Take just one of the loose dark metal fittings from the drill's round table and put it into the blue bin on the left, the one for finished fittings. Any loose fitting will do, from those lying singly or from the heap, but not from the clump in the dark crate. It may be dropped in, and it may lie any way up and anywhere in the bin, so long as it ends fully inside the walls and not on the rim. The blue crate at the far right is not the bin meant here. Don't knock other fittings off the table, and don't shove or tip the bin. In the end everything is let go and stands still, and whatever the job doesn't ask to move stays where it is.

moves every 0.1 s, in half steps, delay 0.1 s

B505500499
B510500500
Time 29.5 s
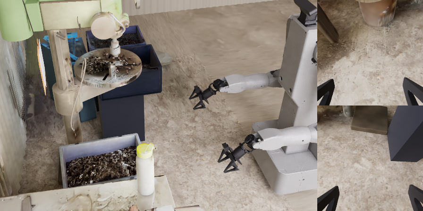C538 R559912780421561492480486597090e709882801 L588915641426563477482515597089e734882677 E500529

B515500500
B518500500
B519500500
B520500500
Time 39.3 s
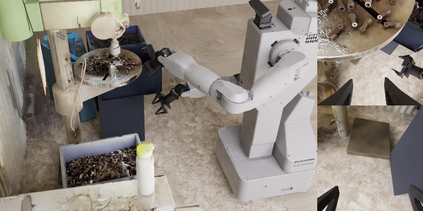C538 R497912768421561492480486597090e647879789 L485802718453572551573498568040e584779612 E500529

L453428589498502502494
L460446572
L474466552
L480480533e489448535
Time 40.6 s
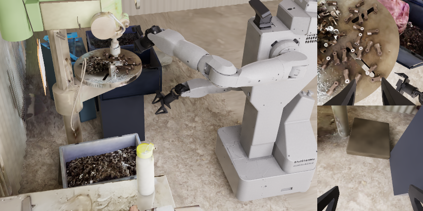C538 R497912768421561493480486597090e648879790 L474786738453572550573500568033e572762632 E500529

L491542551495482493500
L496554566494482491500e477488567
L502544555496490491500e486470552
L498528542495490495500
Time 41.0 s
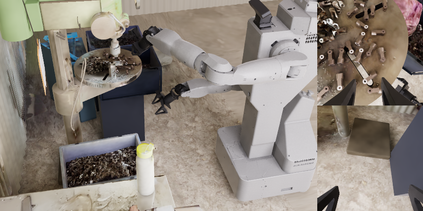C538 R497912768421561492480486597090e647879790 L472796744452577542564498577033e569764640 E500529

L490504533498486500500
L488518522496486497500
L496530524497492495500e492502533
L500528522499496496500e493500525
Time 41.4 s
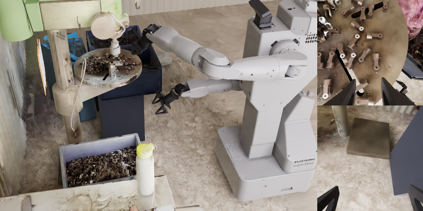C538 R497912768421561493480486597090e648879790 L470797750449578536557499582033e567761647 E500529

L501518516496496497495
L498510512498494500495
L498512510
L498514510498496498500
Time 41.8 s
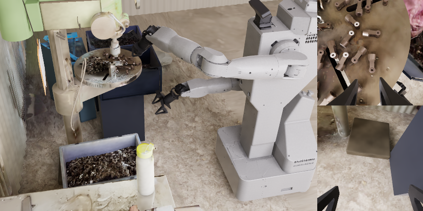C538 R497912768421561493480486597090e648879790 L470802753450580533554499584028e566762651 E500529

L498516510498496498500
L500518512498494498500e495524517
L502516509e496524511
L505514507
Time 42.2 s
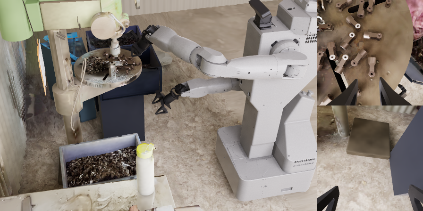C538 R497912768421561493480486597090e648879790 L469803754449580531551499586028e566763653 E500529

L502510500
L500504500
hold
hold
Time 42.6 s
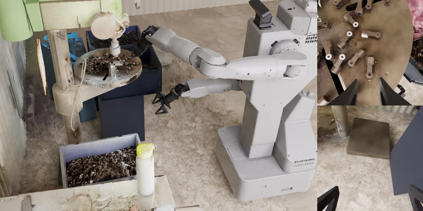C538 R497912768421561493480486597090e648879790 L469804754449580531550499586028e565765654 E500529

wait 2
L492510509498504500500
L485520517498508500500
L480528519498508502500
L485532517498506500500
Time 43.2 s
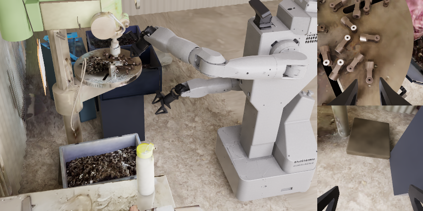C538 R497912768421561493480486597090e648879790 L467805756450581532554500584028e565766657 E500529

L490534510
L493530507
L497520506
L498516502
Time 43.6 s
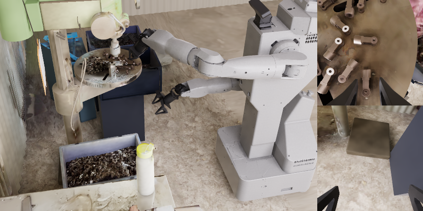C538 R497912768421561493480486597090e648879790 L465811758451581532555500583028e564768660 E500529

L498510500502500500472
L498506500500500500472
L500506498500500500486
L500506500500500500491
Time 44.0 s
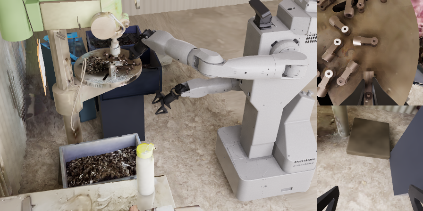C538 R497912768421561493480486597090e648879790 L465811758451581532555500583010e564768660 E500529

L500506500500500500491
L500506498500500500491
L502492498
L500478498
L508448491
L519424487
L525412474
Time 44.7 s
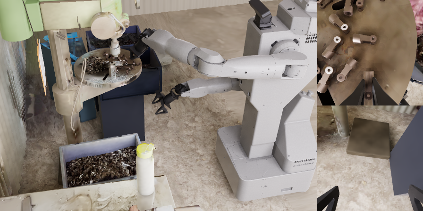C538 R497912768421561493480486597090e647879790 L466809758453582532555499583010e564766659 E500529

L529422467
L519462473
L503486484
L499502496
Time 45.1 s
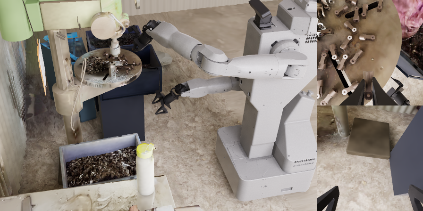C538 R497912768421561493480486597090e647879790 L471795753451581533555499583010e566760652 E500529

hold
hold
hold
hold
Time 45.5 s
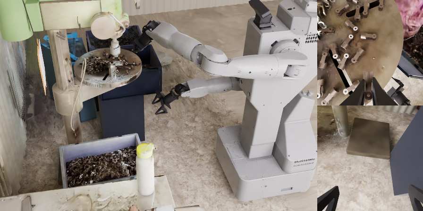C538 R497912768421561493480486597090e647879790 L471796753451581533555499583010e567760651 E500529

hold
L515500476
L531502453
L537504432
L524502415502496500491
L522504415502494500491
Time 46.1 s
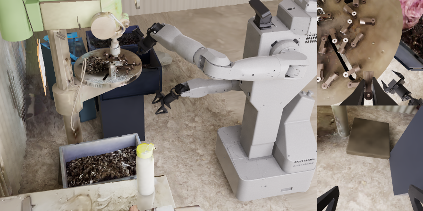C538 R497912769421561493480486597090e648879790 L478797747452582533557500582010e569760643 E500529

L515502442
L514506448502494500491
L515510442502492502491
L519516430502492502491
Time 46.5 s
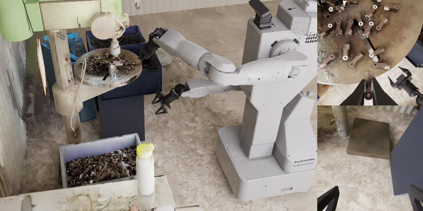C538 R497912768421561493480486597090e647879789 L480798734450581531553500585010e573761631 E500529

L505510438500492502491
L499510437502492502491
L500514433502492502491
L502522425502490502491
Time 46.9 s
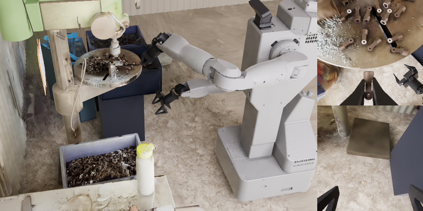C538 R497912768421561493480486597090e647879789 L482799722447580529549501587010e578762622 E500529

L499520441502492500491
L495520440502492500491
L494520436502492502491
L495524430502490502491
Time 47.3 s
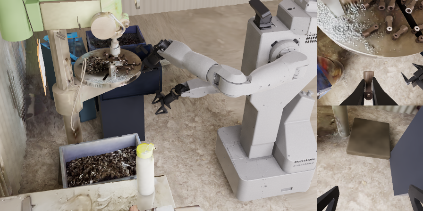C538 R497912768421561493480486597090e647879789 L481802710445579526544501590010e582764614 E500529

L496520444502492500491
L491522441502492500491e520528471
L487524437502492502491e522532471
L486532430502490502491
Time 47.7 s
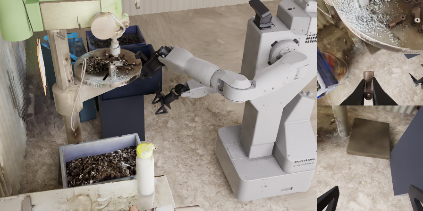C538 R497912768421561493480486597090e647879789 L480805699442578524539501592010e586767608 E500529

L492526446500492500491
L488524445502492500491
L482526442502492500491
L480532433502490502491
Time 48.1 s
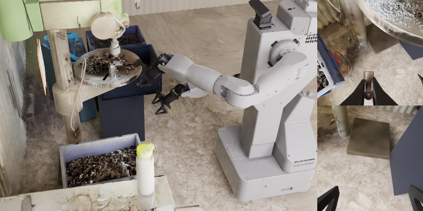C538 R497912768421561492480486597090e647879789 L478810689441578521535501594010e590771604 E500529

L486524446502492502491
L486530443502492500491
L480530441502492500491
L474534432502490502491
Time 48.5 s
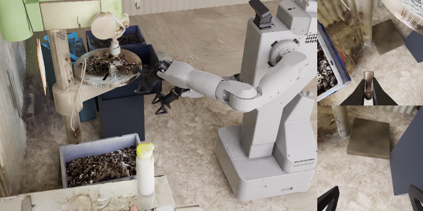C538 R497912768421561493480486597090e647879789 L475815679439577519530501595010e593773600 E500529

L484526452502492502491e512528488
L485532448502492500491e512532490
L480538445502492500491
L474544434502490502491
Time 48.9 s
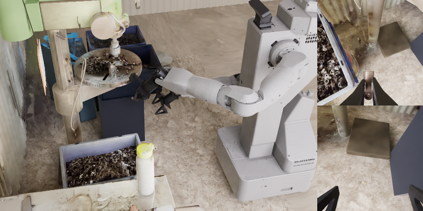C538 R497912768421561493480486597090e647879789 L471820669437576516526501597010e595777598 E500529

L482530452500492502491
L484532452500492500491
L477536449502492502491
L471542440504490503491e504536499
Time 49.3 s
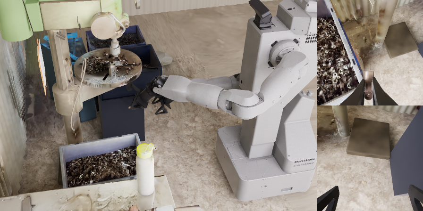C538 R497912768421561493480486597090e647879789 L467826659435575513520501598010e596781598 E500529

L482532456502492500491e504532499
L485544461502494498491
L478548453500492500491
L471546446502490502491
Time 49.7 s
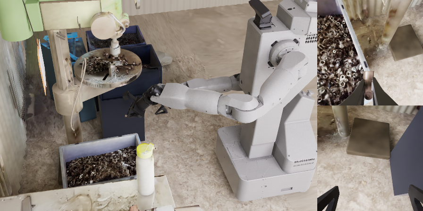C538 R497912768421561493480486597090e647879789 L463833651434574510516500599010e596785598 E500529

L479532458500492502491
L482540464502494502491
L477546461502492502491e496538511
L473554458502492502491e493544517
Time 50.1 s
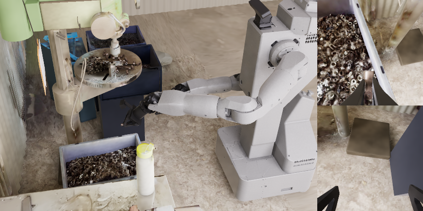C538 R497912768421561493480486597090e647879789 L458839641432573506510501600010e596788599 E500529

L484548466500494500491
L485552469500494498491
L478552465502492500491
L470554464501492504491
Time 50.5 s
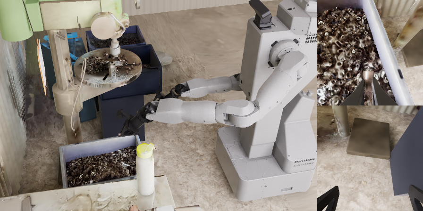C538 R497912768421561492480486597090e647879789 L454849634432573503505501600010e595794601 E500529

L480540474
L486550477e492536519
L482560474e489542526
L478576474
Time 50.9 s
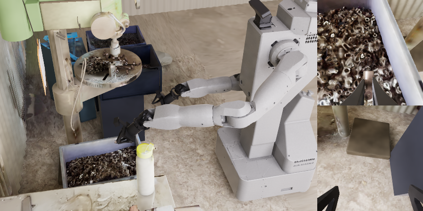C538 R497912768421561492480486597090e647879789 L449855627430571501502501600010e593798605 E500529

L489560482
L494540491
L493530495
L490512498502500502524
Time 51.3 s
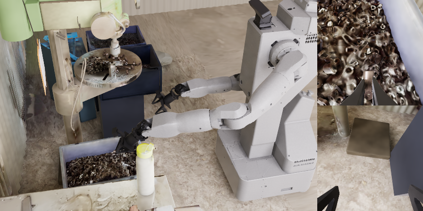C538 R497912768421561492480486597090e647879789 L448867624431572501502500600010e591804609 E500529

L496508499502500500524
L498502500502500500519
hold
hold
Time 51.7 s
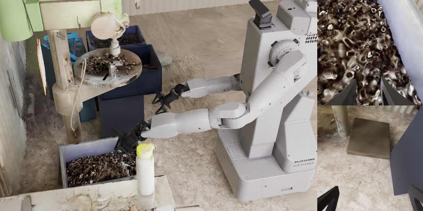C538 R497912768421561492480486597090e647879789 L447867623430572501502500600032e590804611 E500529

hold
hold
L504476501
L510452502
L522418502e528482458
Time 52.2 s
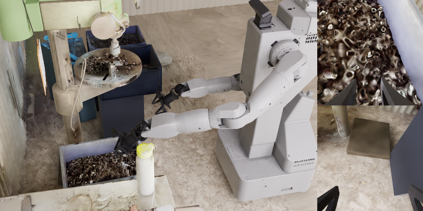C538 R497912768421561492480486597090e647879789 L447866624431572502502500600032e591803609 E500529

L530388493e536474448
L540392493
L550418491
L546444494
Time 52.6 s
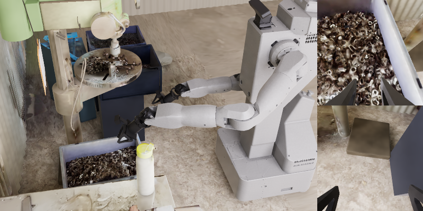C538 R497912768421561492480486597090e647879789 L453846625430571502502499600032e596798601 E500529

L537464497
L519484495
L507496495
L502500498
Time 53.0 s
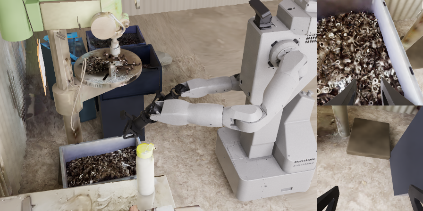C538 R497912768421561492480486597090e647879789 L459840625430572501501500600032e602796595 E500529

hold
hold
hold
hold
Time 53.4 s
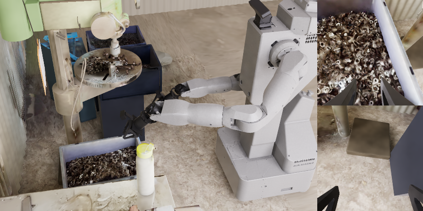C538 R497912768421561492480486597090e647879789 L459840624430572501501500600032e602796595 E500529

hold
hold
hold
hold
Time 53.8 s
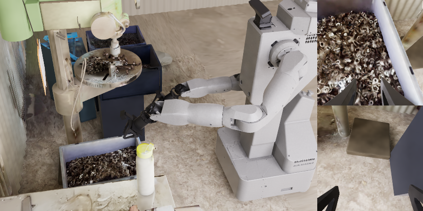C538 R497912768421561492480486597090e647879789 L459840625430572501501500600032e602796595 E500529

hold
hold
hold
hold
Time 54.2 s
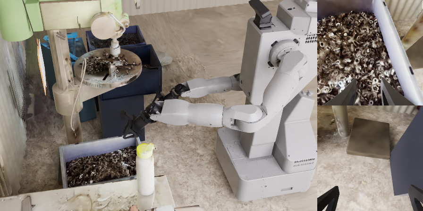C538 R497912768421561492480486597090e647879789 L459840625430572501501500600032e602796595 E500529

done
